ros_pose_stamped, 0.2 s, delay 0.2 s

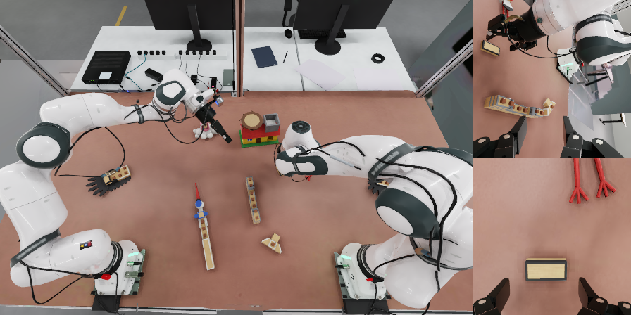R 439 -229 60, 0 0 -100, -95 -33 0, 83. L 452 45 302, -60 -66 -46, -52 -11 85, 46. Camera 1 -1 1046, 44 1 -90, 1 -100 -1
right_pose: {position: {x: 0.4391, y: -0.2287, z: 0.0605}, orientation: {x: 0.814, y: -0.580, z: 0.000, w: 0.003}}
right_gripper: {position: 0.0832}
left_pose: {position: {x: 0.4516, y: 0.0449, z: 0.3015}, orientation: {x: 0.738, y: -0.428, z: -0.108, w: 0.510}}
left_gripper: {position: 0.0464}

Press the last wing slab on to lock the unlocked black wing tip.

right_pose: {position: {x: 0.4395, y: -0.2288, z: 0.0218}, orientation: {x: 0.814, y: -0.580, z: 0.001, w: 0.003}}
right_gripper: {position: 0.0838}
left_pose: {position: {x: 0.4516, y: 0.0451, z: 0.3015}, orientation: {x: 0.738, y: -0.428, z: -0.108, w: 0.511}}
left_gripper: {position: 0.0469}
